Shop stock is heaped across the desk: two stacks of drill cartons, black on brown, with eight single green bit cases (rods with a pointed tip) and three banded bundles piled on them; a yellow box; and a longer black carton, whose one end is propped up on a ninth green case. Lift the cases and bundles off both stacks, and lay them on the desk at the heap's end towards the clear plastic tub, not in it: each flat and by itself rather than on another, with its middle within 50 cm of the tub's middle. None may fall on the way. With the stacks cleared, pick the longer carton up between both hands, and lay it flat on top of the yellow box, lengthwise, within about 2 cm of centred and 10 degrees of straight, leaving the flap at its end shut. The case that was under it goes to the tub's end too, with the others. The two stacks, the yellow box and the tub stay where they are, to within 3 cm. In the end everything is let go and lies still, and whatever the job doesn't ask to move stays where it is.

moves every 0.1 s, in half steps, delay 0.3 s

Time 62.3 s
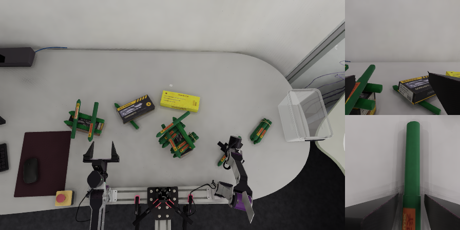C570 R600822314526591532578500437032 L430774312498503600600499502089

R498476497
R493450497
R491430501
R476424507
R462428512506502501500
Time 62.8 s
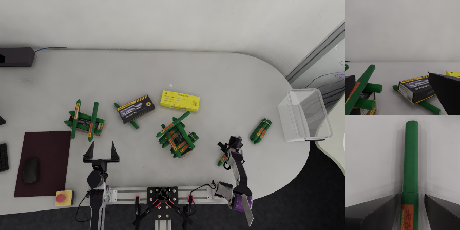C570 R599819312525592530578499437032 L430774312498503600600499502089

R446442517506502501507
R439452518504500499507
R433460516503498500500
R431462517501500502500
R431462517501500502500
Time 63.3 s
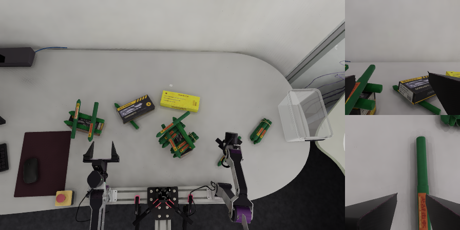C570 R590804314526591532575502434039 L430774312498503600600499502089

R433464516501500502500
R432464514
R432464514500500500500
R431466517501500502500
R431468517501500502500
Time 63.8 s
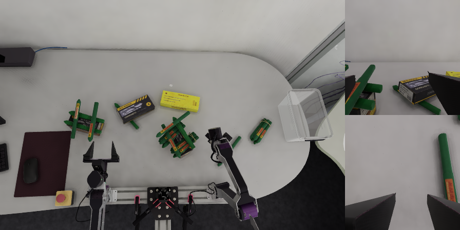C570 R574795318525591533573505432039 L430774312498503600600499502089

R431468517
R430468515500500500500
R428470516500502500500
R428470516500502500500
R430472515500502500500
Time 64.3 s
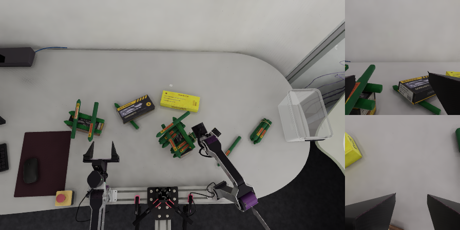C570 R558787322524591534571508430039 L430774312498503600600499502089

R430472515501502502500
R428474516501502502500
R430474515500502500500
R430476515500502500500
R428474516503502500500
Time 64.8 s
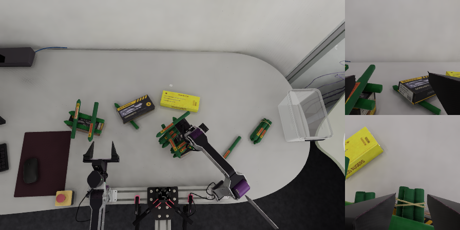C570 R542780326523591535568511427039 L430774312498503600600499502089

R429476518503504500500
R428476516
R433480516500502500500
R439482514
R456488511500502500500
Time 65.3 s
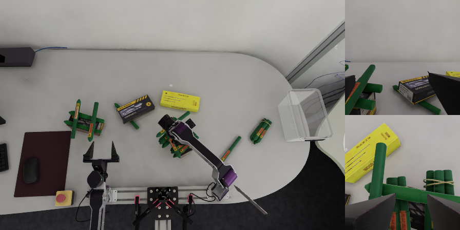C570 R525774329523591535565513425039 L430774312498503600600499502089

R465494510
R471498508502502499500
R476498507
R485506506
R495512506
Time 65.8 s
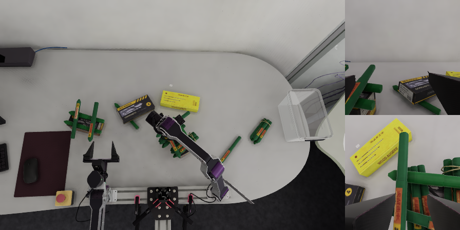C570 R515771332523591536563514424039 L430774312498503600600499502089

R499516506
R499516506
R499516506500502500500
R499514506
R501510504
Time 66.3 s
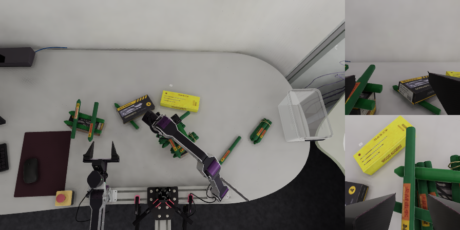C570 R512773333523590536563514424039 L430774312498503600600499502089

R501506502
hold
hold
hold
R505516507
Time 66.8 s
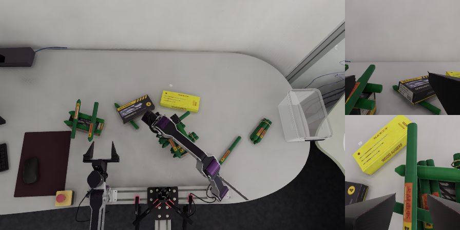C570 R512775334523591536563514424039 L430774312498503600600499502089

R507530510499502498500
R511542512
R509548513
R509542509
R508532504
R505522504
R505516504
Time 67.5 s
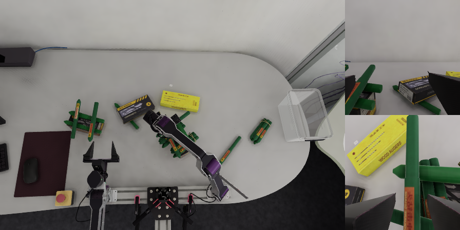C570 R513784337523591535562514423039 L430774312498503600600499502089

R504510502500500500461
R503504500500500500461
R500500500500500500475
R502498499500500500480
R502498499500498500480
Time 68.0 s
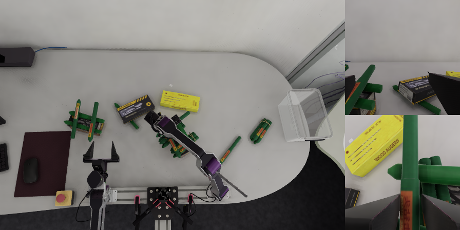C570 R513787338524591535562514423021 L430774312498503600600499502089

R502498499500498500480
R502486499
R502474499
R504452495
R505434494
R504430492
